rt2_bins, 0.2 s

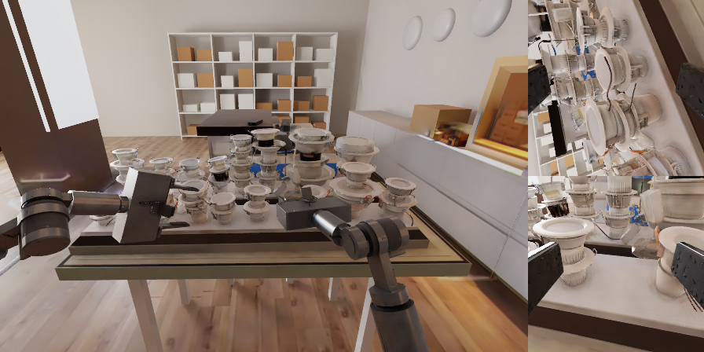R 718 -88 136, 95 22 -21, 23 -97 -1, 80. L 662 215 144, 70 -58 -43, -33 27 -91, 94. Base. Camera 47 3 487, 93 0 -38, 0 -100 -1

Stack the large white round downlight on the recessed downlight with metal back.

0 136 167 125 127 134 132 39 128 128 128 128 128 128 0 128 128 128
